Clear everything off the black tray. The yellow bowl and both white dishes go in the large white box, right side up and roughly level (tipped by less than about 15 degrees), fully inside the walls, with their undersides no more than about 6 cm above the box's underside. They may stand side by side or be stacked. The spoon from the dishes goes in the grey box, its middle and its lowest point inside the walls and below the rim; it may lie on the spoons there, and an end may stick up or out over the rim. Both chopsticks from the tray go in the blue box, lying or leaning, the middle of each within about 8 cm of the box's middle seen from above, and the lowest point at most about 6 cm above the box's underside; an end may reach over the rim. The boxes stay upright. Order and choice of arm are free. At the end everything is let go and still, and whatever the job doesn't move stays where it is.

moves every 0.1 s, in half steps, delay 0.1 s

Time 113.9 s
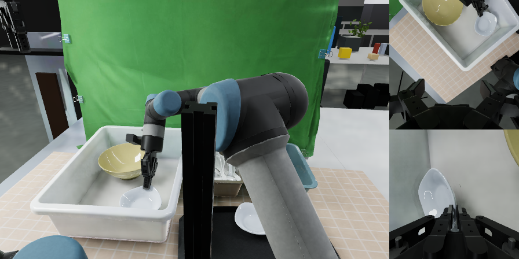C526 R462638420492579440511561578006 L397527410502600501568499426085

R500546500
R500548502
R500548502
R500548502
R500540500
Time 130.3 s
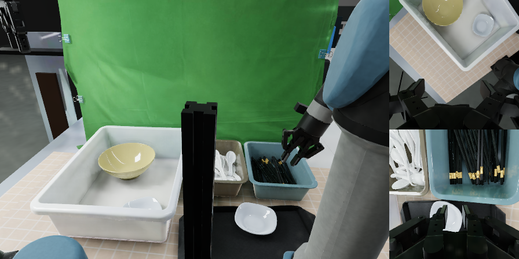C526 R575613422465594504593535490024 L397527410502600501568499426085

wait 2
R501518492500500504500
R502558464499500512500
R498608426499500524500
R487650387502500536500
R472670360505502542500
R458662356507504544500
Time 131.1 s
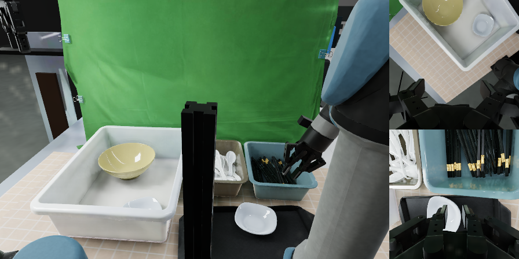C526 R575626412455589504589545490024 L397527410502600501568499426085

R456628378508504537500
R464586415507504525500
R476548450506504515500
R487524473503502508500
R495512489
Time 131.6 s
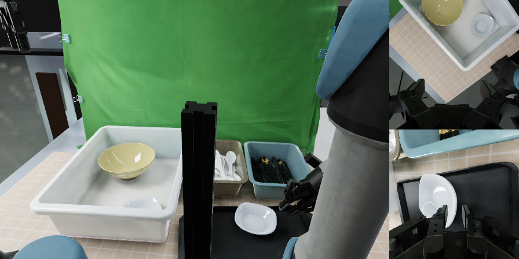C526 R570642397442581507580559489024 L397527410502600501568499426085

R498504496
hold
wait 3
R494508501
R488518501
R482526502
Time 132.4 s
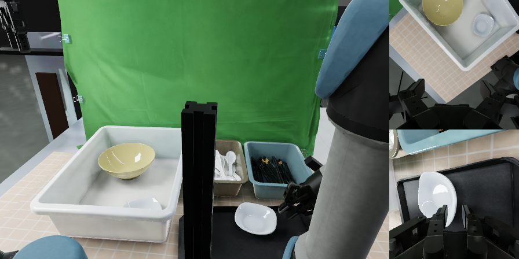C526 R569643397442581508580559490024 L397527410502600501568499426085

R476532503
R474534503
R472536501
R474534501
R474532501
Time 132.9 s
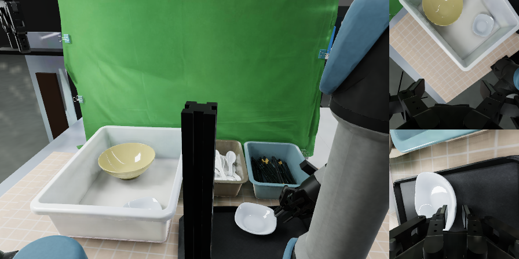C526 R566647398442581508580559490024 L397527410502600501568499426085

R478526500
R482522500
R486516500500500500476
R490510499500500500476
R494506499500500500476
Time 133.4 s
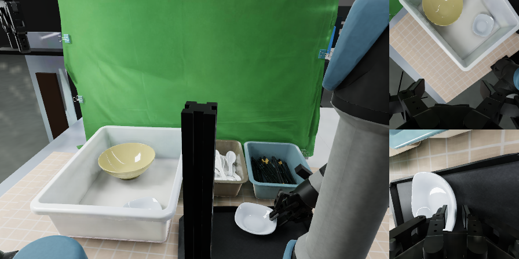C526 R564651398442581508580559490024 L397527410502600501568499426085

R496504498
R498474498498500500485
R498448498498500500492
R486410500498500500492
R474378503498500500493
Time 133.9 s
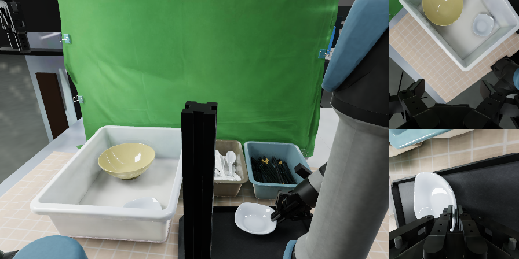C526 R563647398441581508580559490006 L397527410502600501568499426085

R437370509500488500494
R403370515500476500494
R373376518500468500494
R393408514500472500494
R383412515500470500494
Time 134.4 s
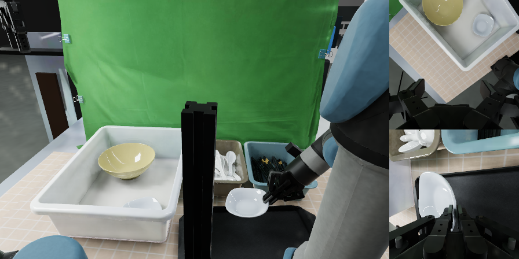C526 R551629400441581502581559497006 L397527410502600501568499426085

R377412516500470500494
R363406519500468500494
R351398521500464500494
R381420515500472500494
R377418516500472500494
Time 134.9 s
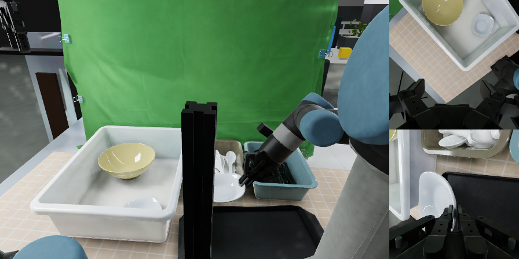C526 R531615403441581492580559511006 L397527410502600501568499426085

R373416516500470500494
R361408518500468500494
R351402519500466500494
R383424515500474500494
R381422515500474500494
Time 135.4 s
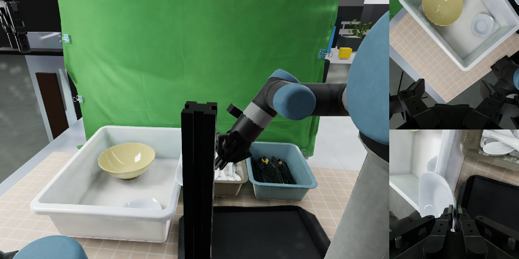C526 R513603405443581484577559523006 L397527410502600501568499426085

R397432512498476500494
R403436511498478500494
R426452508498484500494
R450468506500488500494
R470480503500494500494
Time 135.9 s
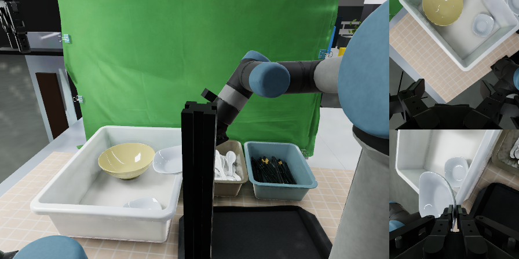C526 R500594407445580477574559531006 L397527410502600501568499426085

R484490502
R492494501
R496496500
R496496500
R498498498
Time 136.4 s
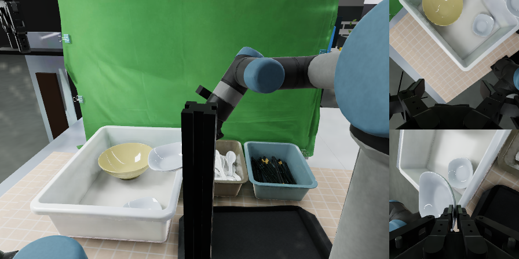C526 R498593407445581477574559532006 L397527410502600501568499426085

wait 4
R492504505500498500494
R470516519500494500494
R432538540500488500494
R386564561500482500494
R339598574500476500494
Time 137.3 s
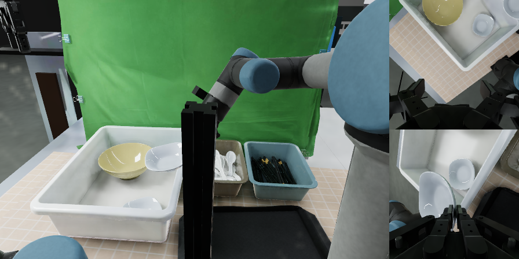C526 R493596410446580475573559534006 L397527410502600501568499426085

R295632575500470500494
R329612557500476500494
R308638544502472500494
R294660527502472500494
R335632516502478500494
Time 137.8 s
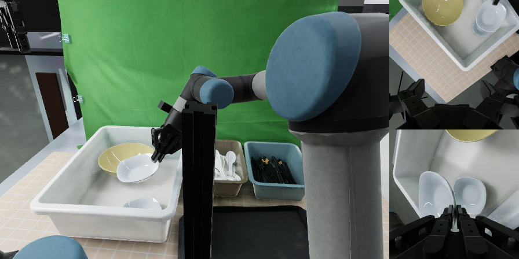C526 R463616419451581467567559545006 L397527410502600501568499426085

R323652502500476500494
R328658487500478500494
R336656476500478500494
R364632475500482500494
R407592480500488500494
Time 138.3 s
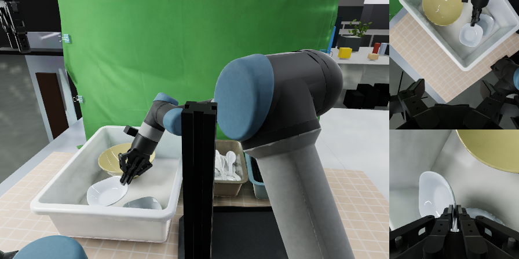C526 R440636418455581462562559551006 L397527410502600501568499426085

R444556486500492500494
R471530493
R486516498
R494508501
R496504500
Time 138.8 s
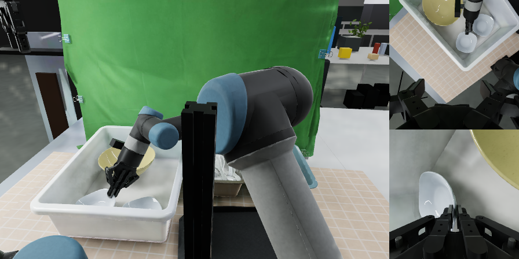C526 R433643416456581460560559553006 L397527410502600501568499426085

hold
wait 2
R500510502
R500522502
R502530500
R502538500
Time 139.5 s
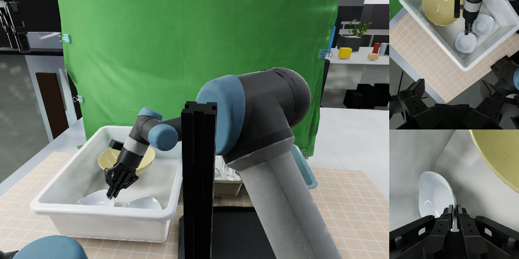C526 R433645417456581460560559554006 L397527410502600501568499426085

R502536498
R504534498
R504524498500500500520
R504518498500500500520
R506514495500500498520
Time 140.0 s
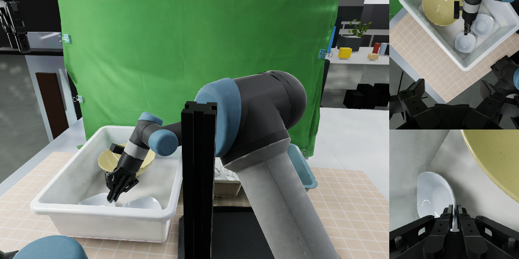C526 R432648417455581461560559554007 L397527410502600501568499426085

R506512495498500498520
R515490504498500498514
R524470513
R530430519
R533394526
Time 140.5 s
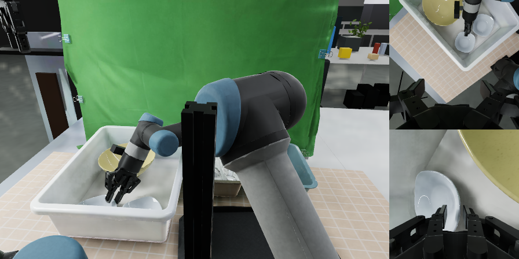C526 R434648417456580460560559554026 L397527410502600501568499426085

R527362523500502500507
R520342520502502500507
R516330514502502500529
R511322509502500500529
R509322505502500500540
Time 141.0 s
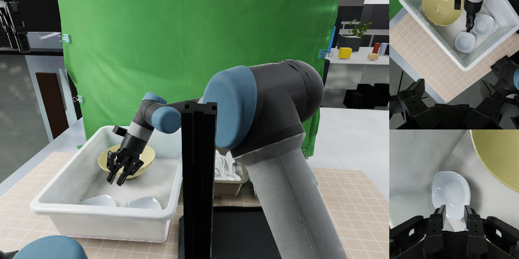C526 R437627420456580460560559553033 L397527410502600501568499426085

R506322503502500500540
R506342503502500500540
R504360504500500500530
R504398504500500500522
R504432504500500500513
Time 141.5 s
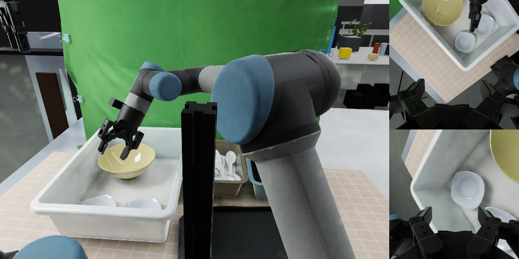C526 R437605420456581460560559554078 L397527410502600501568499426085

R504458502502502500507
R504474502
R504484502
R504494502
hold
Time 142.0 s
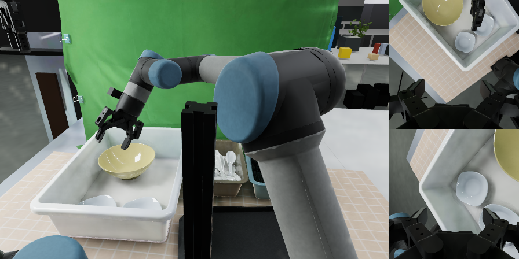C526 R437599420456581461560559554084 L397527410502600501568499426085

R502504502
R500508500
R500508500
R500508498
R500506498
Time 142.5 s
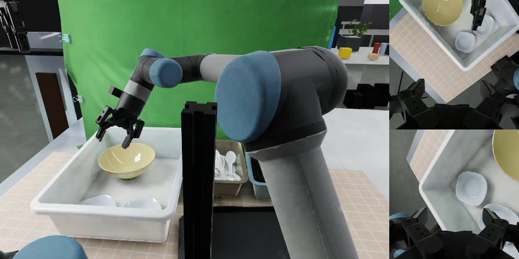C526 R437599421456581461561559554084 L397527410502600501568499426085

R500506498
hold
hold
hold
hold
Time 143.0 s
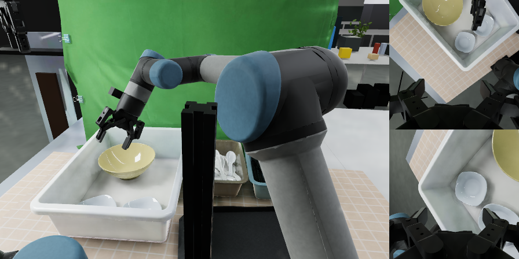C526 R438599421456581461561559554084 L397527410502600501568499426085

hold
hold
hold
hold
hold
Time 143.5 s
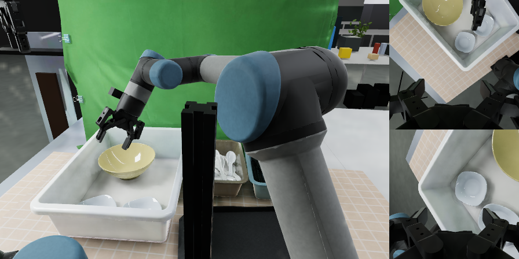C526 R438600421456581461561559554084 L397527410502600501568499426085

hold
hold
hold
hold
hold
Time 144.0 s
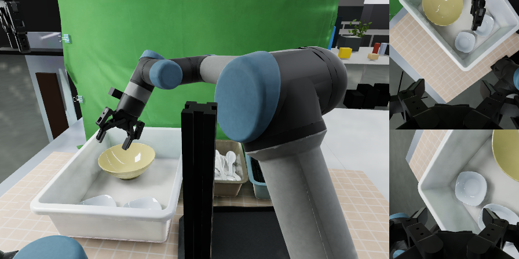C526 R438600421456581461561559554084 L397527410502600501568499426085

done
